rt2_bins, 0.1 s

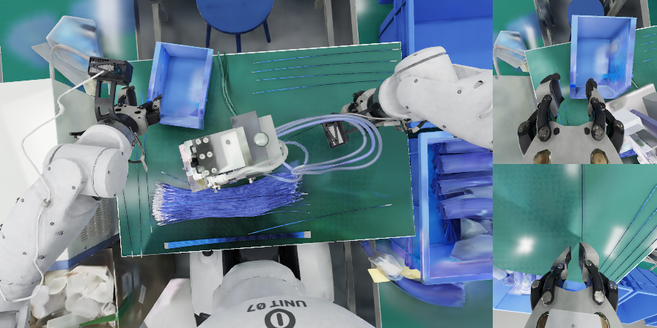R 403 -236 38, -5 17 -98, 96 29 0, 14. L 470 234 101, 62 -16 -77, -19 -98 5, 44. Camera 310 25 750, 0 0 -100, -8 -100 0

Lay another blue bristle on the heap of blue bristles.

0 130 128 128 127 128 128 223 128 128 128 128 128 128 161
